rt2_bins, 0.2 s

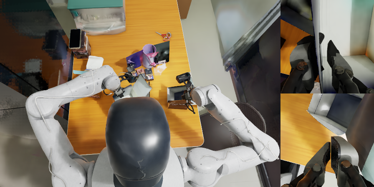R 380 -283 282, 38 13 -92, 32 -95 0, 0. L 427 87 221, 1 -14 -99, -85 -52 6, 3. Camera 11 -15 1242, 38 -1 -93, -5 -100 -1

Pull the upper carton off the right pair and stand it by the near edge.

0 128 128 128 128 128 128 255 109 124 122 125 125 147 255
